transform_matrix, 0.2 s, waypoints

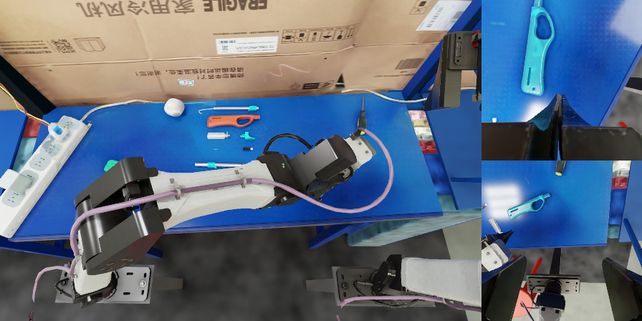R 274 -350 320, 48 0 -88, 0 -100 0, 87. L 230 -190 78, 38 -62 -68, -86 -50 -2, 0. Camera 0 -5 702, 41 2 -91, 1 -100 -1
right matrix: 0.877 -0.001 0.481 0.274 -0.002 -1.000 0.003 -0.350 0.481 -0.004 -0.877 0.320; gripper: 0.087
left matrix: 0.334 -0.864 0.376 0.230 -0.598 -0.503 -0.624 -0.190 0.729 -0.016 -0.685 0.078; gripper: 0.000

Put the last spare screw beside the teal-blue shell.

right matrix: 0.877 0.000 0.481 0.274 -0.002 -1.000 0.003 -0.350 0.481 -0.004 -0.877 0.320
left matrix: 0.284 -0.904 0.318 0.215 -0.612 -0.427 -0.666 -0.212 0.738 -0.006 -0.674 0.089
